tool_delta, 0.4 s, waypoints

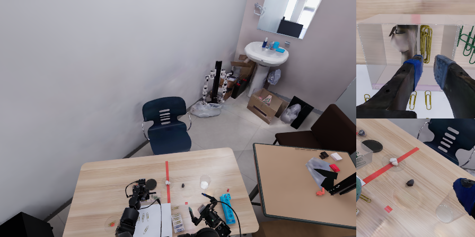R 68 1056 328, -58 24 78, 72 -29 63, 94. L -256 1231 409, -1 99 13, 99 0 11, 11. Camera 1281, -2 74 67, 100 3 0

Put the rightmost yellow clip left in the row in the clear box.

L503501499500501500501
